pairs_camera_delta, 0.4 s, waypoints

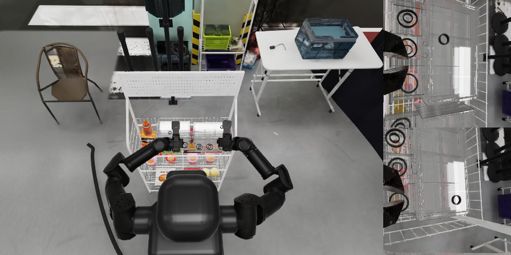R 195 89 1440, 1 2 100, 100 5 -1, 11. L -93 95 1444, -4 3 100, 100 -2 4, 10. Camera 1402, 2 -53 -85

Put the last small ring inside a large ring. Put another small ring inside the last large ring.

R: position x=+7 y=-92 z=+53 rotation rx=-1.8 ry=+3.7 rz=+6.3 grip=-1 | L: position x=-52 y=-59 z=+18 rotation rx=-1.1 ry=+0.3 rz=-0.4 grip=-1
